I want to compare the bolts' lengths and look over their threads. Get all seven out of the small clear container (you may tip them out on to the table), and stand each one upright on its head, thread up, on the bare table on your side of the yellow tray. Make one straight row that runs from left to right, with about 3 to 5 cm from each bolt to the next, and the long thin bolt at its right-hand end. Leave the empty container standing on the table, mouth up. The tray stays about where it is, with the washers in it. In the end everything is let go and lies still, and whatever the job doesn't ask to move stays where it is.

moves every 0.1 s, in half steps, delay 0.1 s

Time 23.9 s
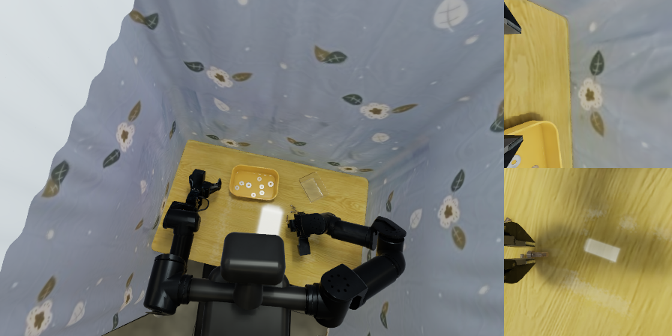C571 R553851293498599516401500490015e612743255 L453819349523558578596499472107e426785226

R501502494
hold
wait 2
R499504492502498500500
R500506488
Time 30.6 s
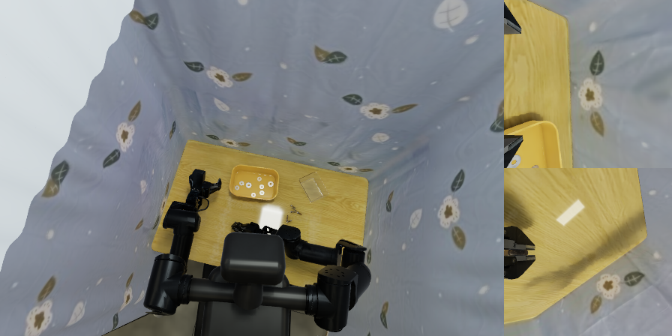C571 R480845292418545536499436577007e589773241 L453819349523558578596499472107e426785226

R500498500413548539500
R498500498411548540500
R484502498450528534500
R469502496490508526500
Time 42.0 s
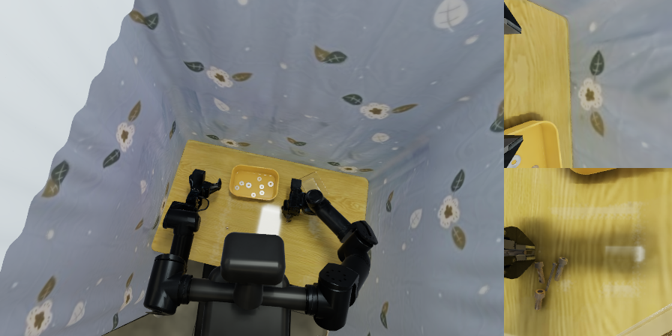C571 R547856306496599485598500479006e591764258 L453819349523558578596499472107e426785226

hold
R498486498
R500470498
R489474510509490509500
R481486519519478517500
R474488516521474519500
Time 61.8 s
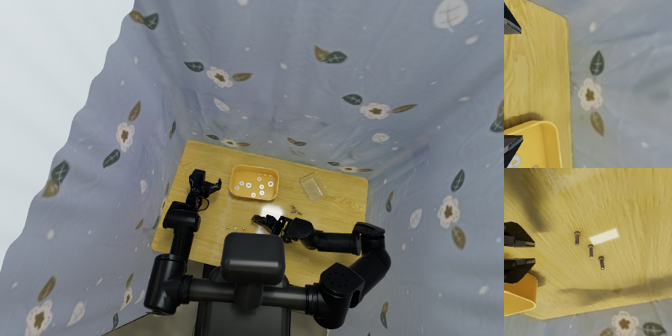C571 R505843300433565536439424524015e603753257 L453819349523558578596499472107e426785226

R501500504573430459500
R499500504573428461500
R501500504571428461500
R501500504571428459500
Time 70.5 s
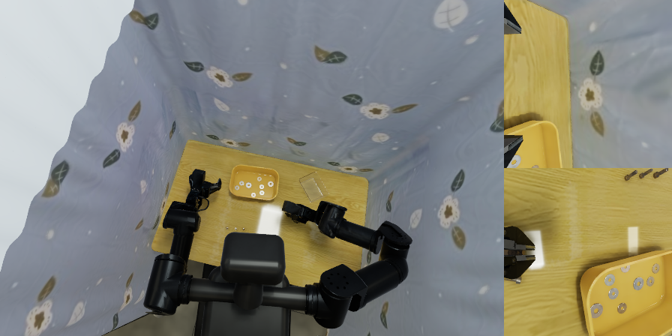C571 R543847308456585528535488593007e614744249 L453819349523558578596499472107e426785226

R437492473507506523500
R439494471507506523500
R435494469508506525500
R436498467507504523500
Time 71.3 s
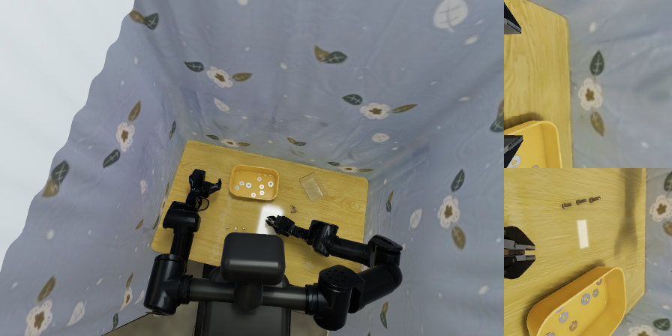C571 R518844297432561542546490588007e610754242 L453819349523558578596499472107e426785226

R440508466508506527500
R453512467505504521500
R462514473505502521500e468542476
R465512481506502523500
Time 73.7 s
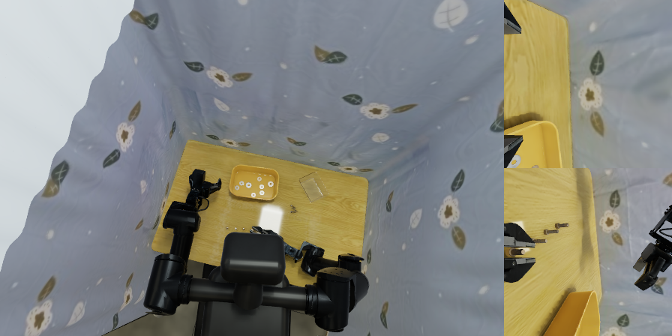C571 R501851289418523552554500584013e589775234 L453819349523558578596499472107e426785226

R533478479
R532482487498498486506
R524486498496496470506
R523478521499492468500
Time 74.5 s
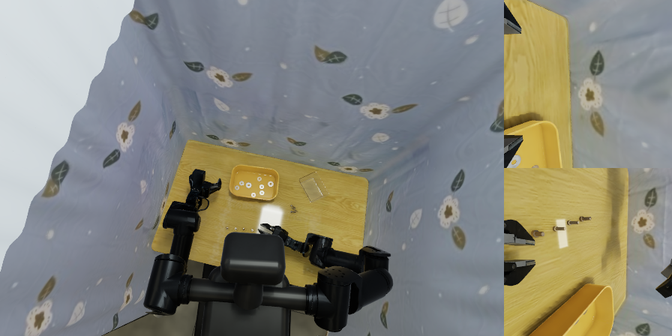C571 R515849293429555545545486588019e607759239 L453819349523558578596499472107e426785226

R546484564498490470500
R531486546499494482500
R529486548502494484500
R541496546496492476500
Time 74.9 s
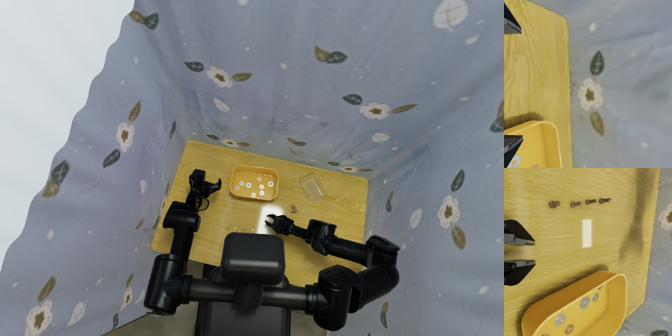C571 R524849302439570538535481592019e610753245 L453819349523558578596499472107e426785226

R533490548499494482500
R534488550499492482500
R546496550496488474500
R531492548499492482500
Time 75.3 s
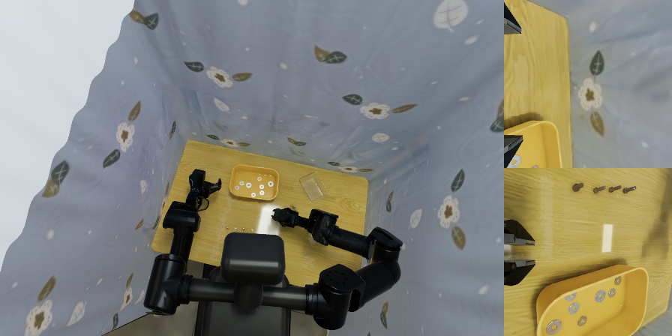C571 R532849310448579532527480594019e610750249 L453819349523558578596499472107e426785226

R510492527527460478500
R499496506550422468500
R495498497552412466500
R500498500552412466500
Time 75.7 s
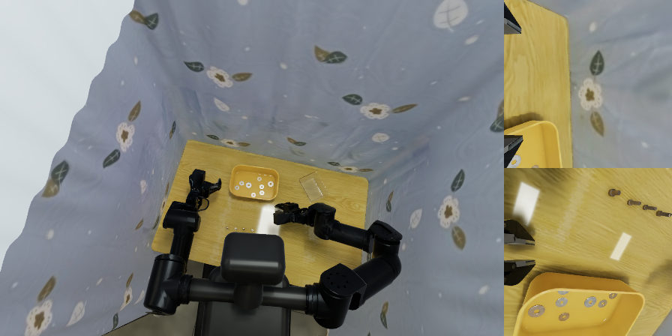C571 R533848313450580532477452585019e610747254 L453819349523558578596499472107e426785226

R500498502554412466500
R502500502553414464500
R500498502553414464500
R498496502554412466500
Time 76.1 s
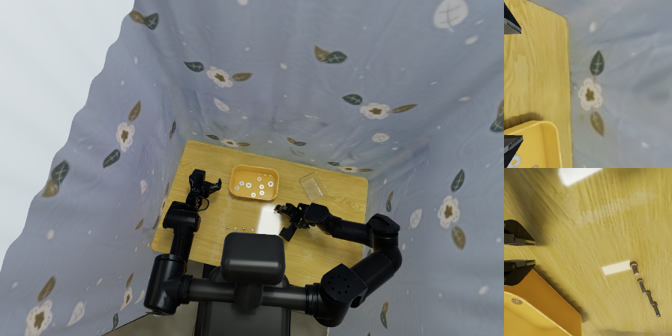C571 R533848312450581533423442527019e609743259 L453819349523558578596499472107e426785226

R501498504554412466500
R503498504553412464500e493482523
R502498502553412464500e491482524
R500498502552414466500
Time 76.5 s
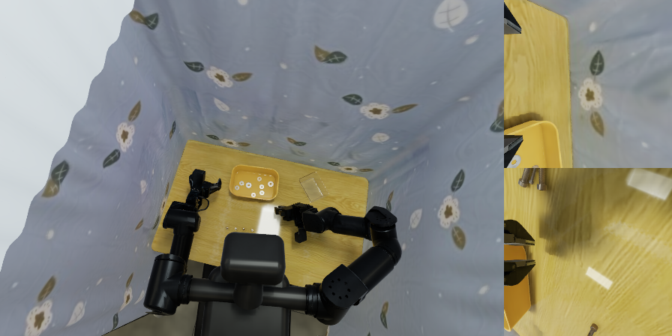C571 R534848313450580533422475443019e607738266 L453819349523558578596499472107e426785226

R523502517524444468500
R546502538497476468500
R534496539499492480500
R531494532497490482500
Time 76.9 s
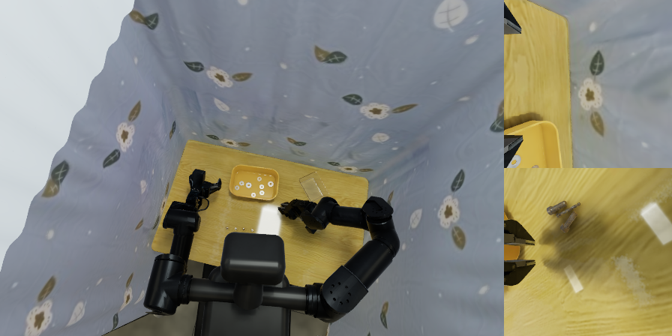C571 R539848318458587527431489429019e604734271 L453819349523558578596499472107e426785226

R543506520490486475500
R532498528497492480500
R527498516497492482500
R533504501493488481500
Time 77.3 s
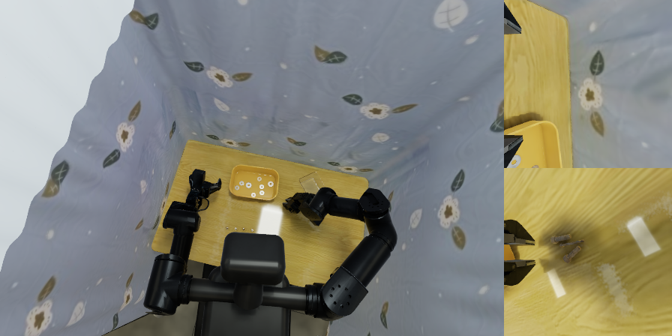C571 R546850320470593520435495424019e601730276 L453819349523558578596499472107e426785226

R527502506493488481500
R517500506496494488500
R510498501497496492500
R515502492494494489500
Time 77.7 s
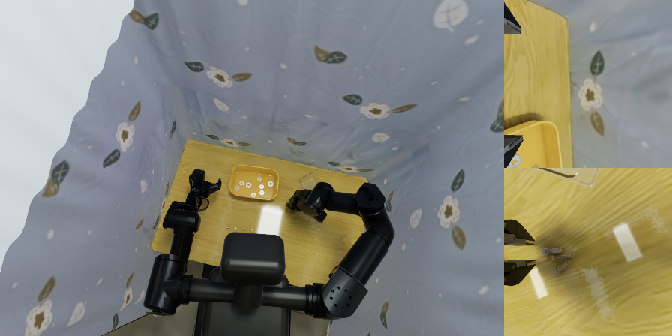C571 R550850320477596514439497421019e598728279 L453819349523558578596499472107e426785226

R513502492496494488500
R513500494497494490500
R515502490495494491500
R513500492497494490500
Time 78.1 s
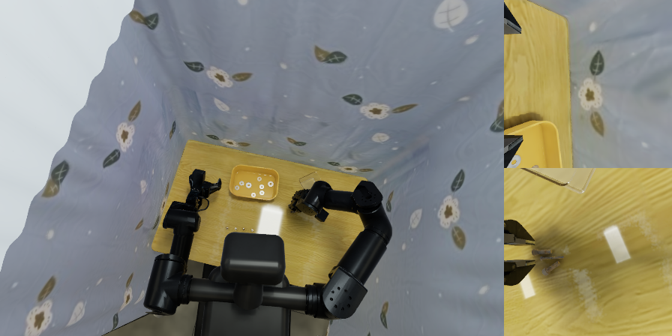C571 R553851318484598510442499419019e597728281 L453819349523558578596499472107e426785226

R508500497497496492500
hold
hold
R504498501
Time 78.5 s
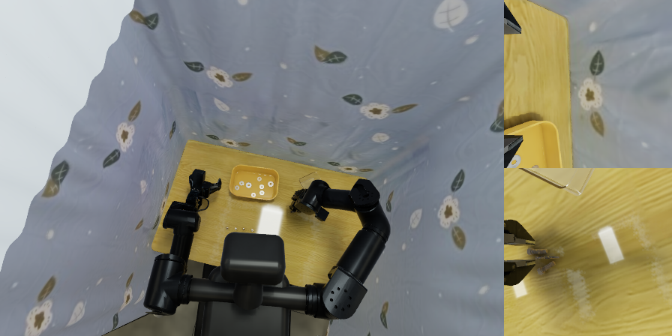C571 R553851318486599509443499418019e595727282 L453819349523558578596499472107e426785226

R504498499
hold
hold
hold
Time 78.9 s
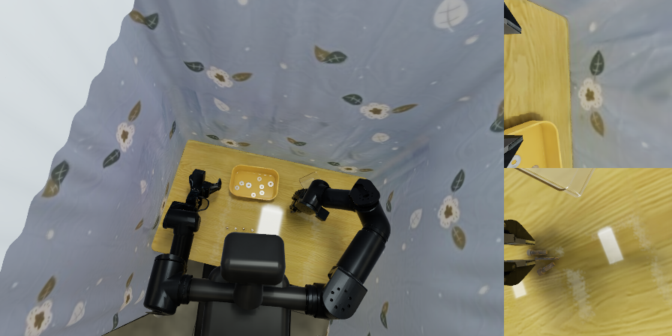C571 R554851318487599509443500418019e595727282 L453819349523558578596499472107e426785226

hold
R496502503
R491504507
R491506507
R489506506
R487508506
R487506506500498502500
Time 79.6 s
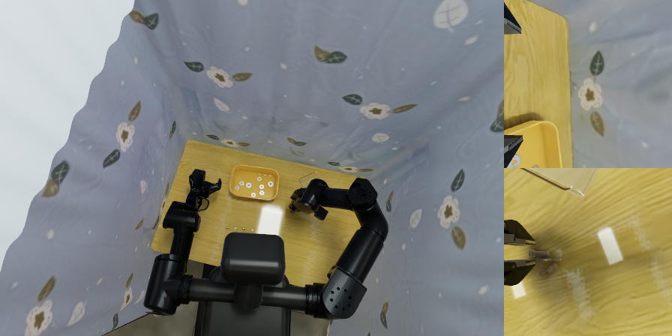C571 R552852319487599509443500418019e593728283 L453819349523558578596499472107e426785226

R489508506
R491510507
R491510505
R490510503
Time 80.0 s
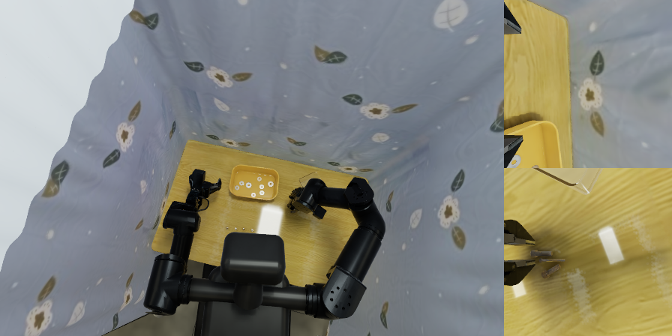C571 R551853320487599509444500417019e592729284 L453819349523558578596499472107e426785226

R492510503
R494510503
R496512503
R496510501
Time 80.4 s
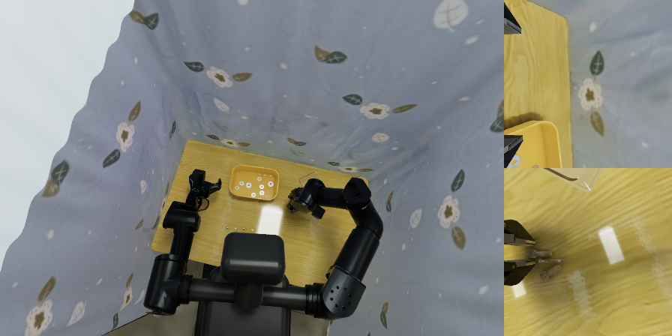C571 R550855321487599509444500417019e591731284 L453819349523558578596499472107e426785226

R496506499
R496504501
R496504501
R496504501
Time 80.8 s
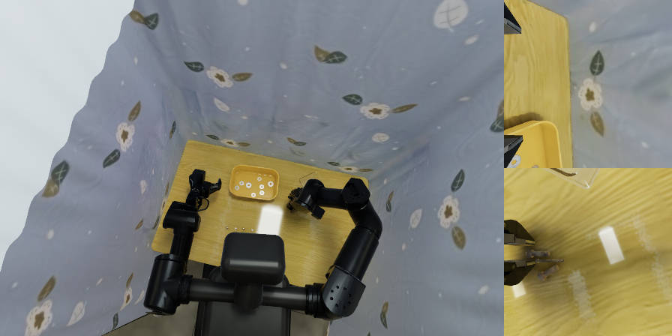C571 R550856320487599509444500417019e590731284 L453819349523558578596499472107e426785226

R496504501
R500500500
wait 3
R500502500500500500486
R500502500500500500486
R498502500500500500492
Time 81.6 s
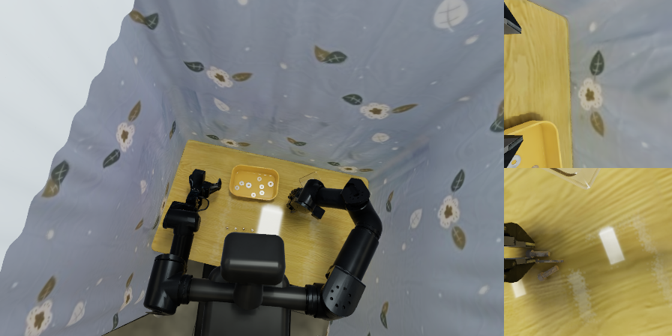C571 R550856321486599509444500417009e590732284 L453819349523558578596499472107e426785226

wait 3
R498500502
R499498506
R500498516
R501498522
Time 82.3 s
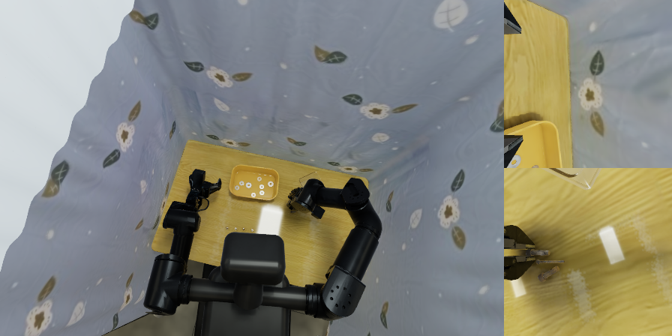C571 R550856321486599508444499417009e590732284 L453819349523558578596499472107e426785226

R501500520
R498500516
R497500509500500500514
R499500504500500500507
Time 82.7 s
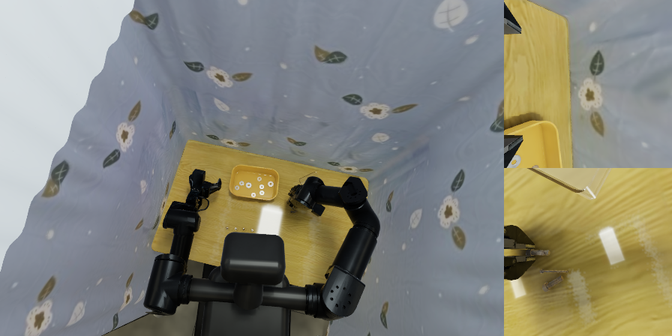C571 R551856324487599508444499417011e589732285 L453819349523558578596499472107e426785226

R509496495
R519494489
R525494488
R515496494
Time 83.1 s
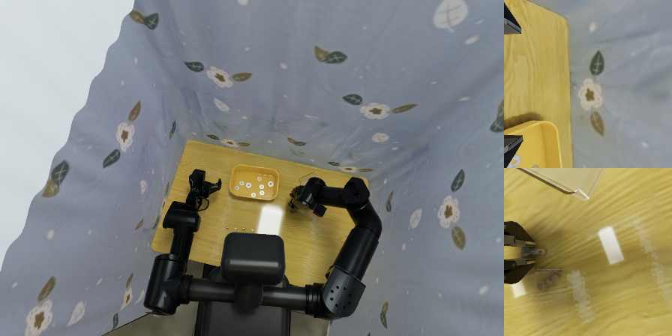C571 R554855322486599508444499417016e591731284 L453819349523558578596499472107e426785226

R511498494
R509498495
R513498494
R514498496
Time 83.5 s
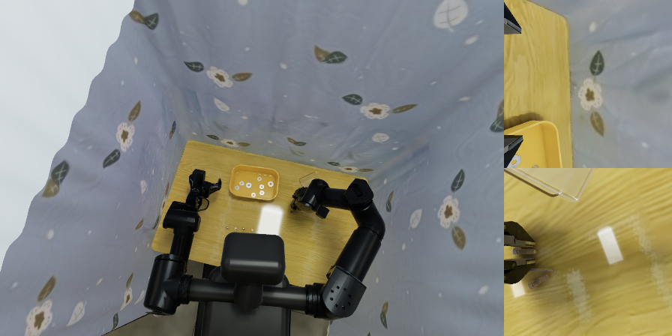C571 R556855320486599508444499417016e593730283 L453819349523558578596499472107e426785226

R513500494
R511500494
R506498497
hold
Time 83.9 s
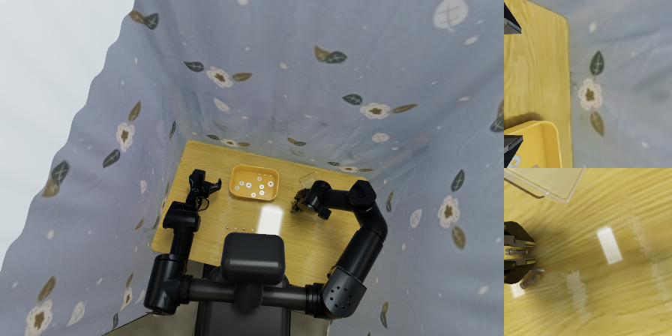C571 R558856319486599508444499417016e594730282 L453819349523558578596499472107e426785226

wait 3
R501500504
hold
R500502502
R500504502
R500506500
R498506500
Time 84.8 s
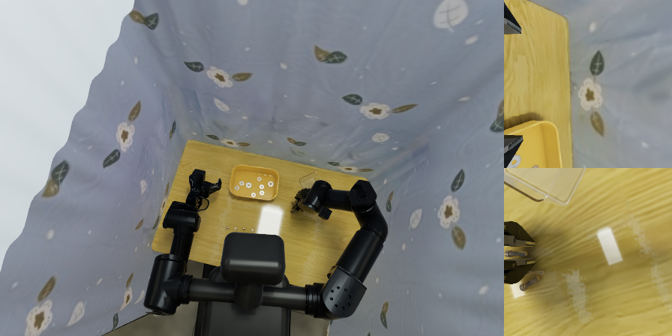C571 R558856320487599509444500417016e594730282 L453819349523558578596499472107e426785226

R498504500
R498504500
R498506500
R500500500
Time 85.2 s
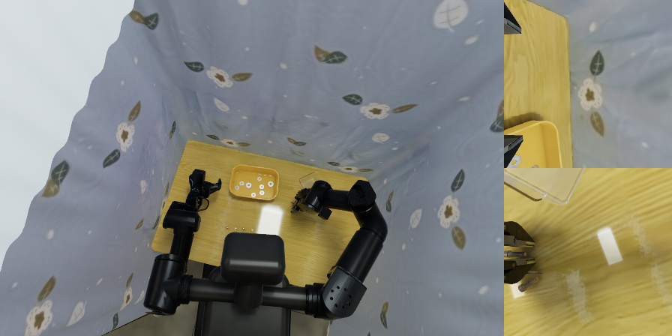C571 R558856320486599509444500417015e594730282 L453819349523558578596499472107e426785226

R500500500
hold
hold
R500502500500500500489
R500502500500500500489
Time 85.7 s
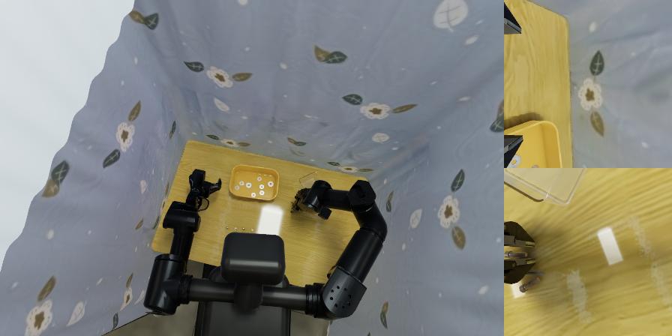C571 R558856320486599509444500417008e594730282 L453819349523558578596499472107e426785226

R500502498500500500495
hold
hold
hold
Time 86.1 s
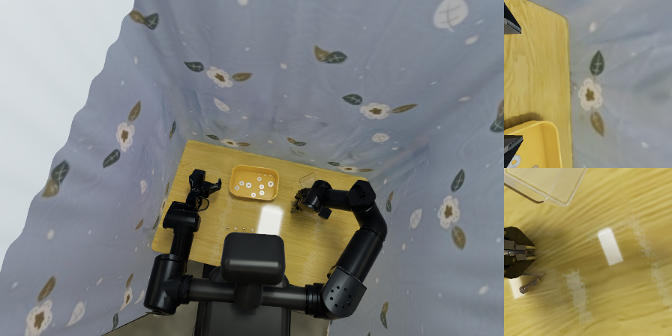C571 R558856320486599509444500417006e595730281 L453819349523558578596499472107e426785226

R500486498500500500505
R500470498
R496468501508508511500
R492476499514516524500
R485486482514520528500
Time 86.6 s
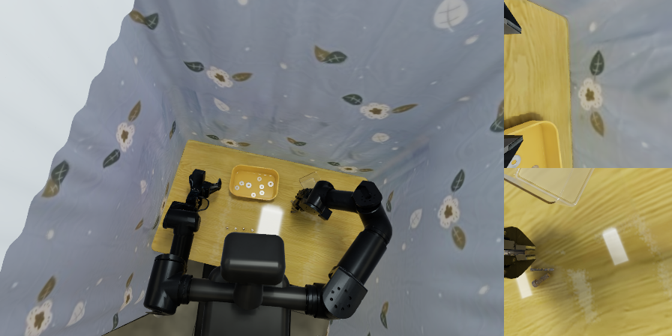C571 R556851320478597514440498420006e600728278 L453819349523558578596499472107e426785226

R478488473514520528500
R464488463511518531500
R462490459511518531500
R452492452511518531500
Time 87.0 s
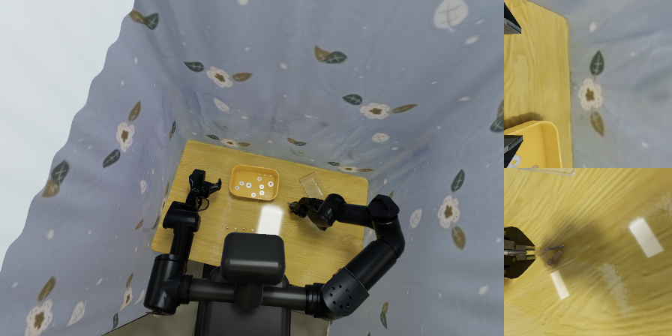C571 R548848314459586530430491429006e609731267 L453819349523558578596499472107e426785226

R450494447509518531500
R470498464503510520500
R470502464503508518500
R452494465508512525500
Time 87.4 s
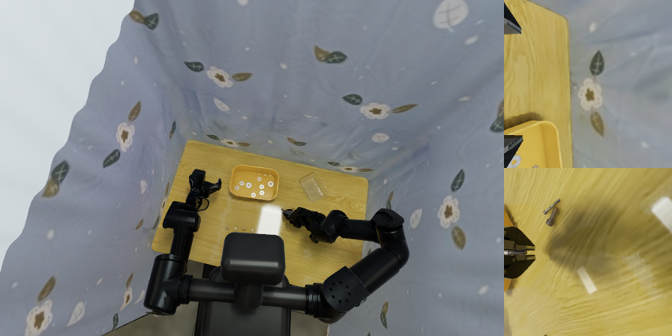C571 R540846308449578537427484434006e612736260 L453819349523558578596499472107e426785226

R466502459503510520500
R466504459503508520500
R452498461506512527500
R466506463501508520500
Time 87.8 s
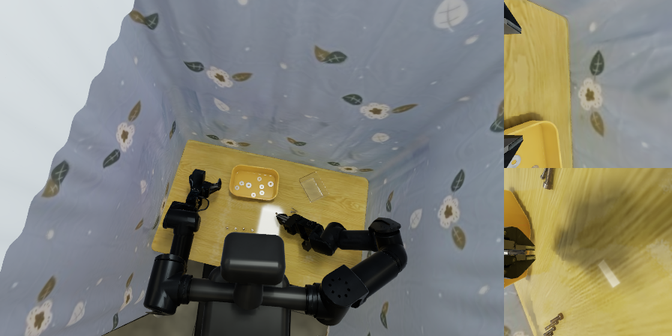C571 R531845301439565545426473438006e612741256 L453819349523558578596499472107e426785226

R489508477470534527500
R500500500442562543500
R498496500435568550500
R500498500434570548500
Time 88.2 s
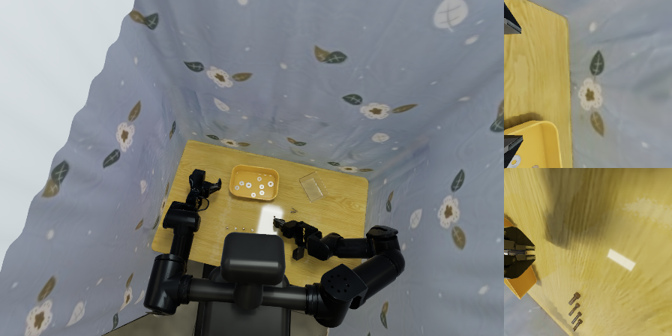C571 R530847298438564545424437484006e612745251 L453819349523558578596499472107e426785226

R498498498434570548500
R498496498434568548500
R500496498434568548500
R500494502435568550500
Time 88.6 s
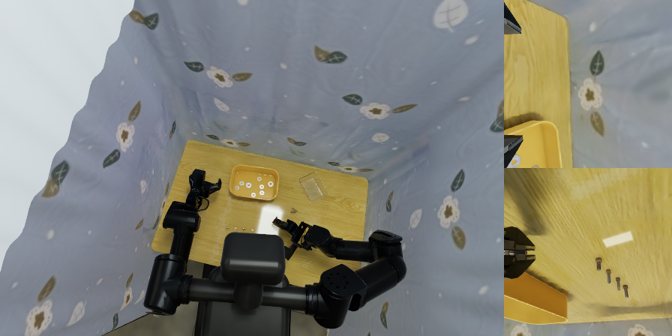C571 R529847298438565545461426554006e613747247 L453819349523558578596499472107e426785226

R500496500435568550500
R505500505436570546500
R505500503434570546500
R502500502434570548500
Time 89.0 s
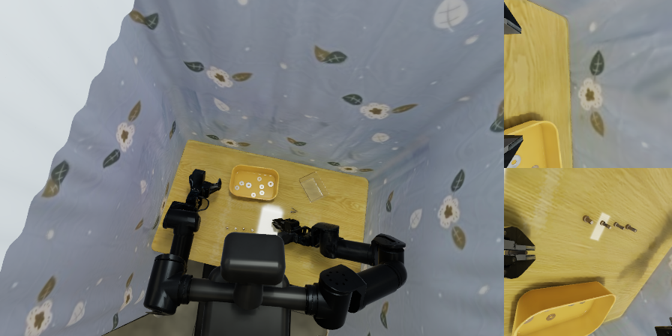C571 R528846298438564545524462589006e613749243 L453819349523558578596499472107e426785226

R481502483466542541500
R456502464499516535500
R466508465501506520500
R469512468501504520500
